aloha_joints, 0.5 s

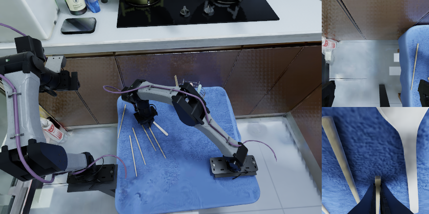R joints 55 145 122 -81 -9 30, 220 58 15, -26 -11 -96, 40 -92 -1, 4. L joints 13 74 90 -79 5 11, 274 357 296, 45 1 -89, 1 -100 -1, 90. Camera -186 10 840, 53 -2 -85, -6 -100 -1
[0.219, 1.296, 1.564, -1.374, 0.087, 0.192, 1.00, 0.967, 2.524, 2.123, -1.412, -0.159, 0.532, 0.04]

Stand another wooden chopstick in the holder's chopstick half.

[0.219, 1.296, 1.564, -1.374, 0.087, 0.192, 1.00, 0.951, 2.276, 1.998, -1.396, -0.106, 0.531, 0.00]
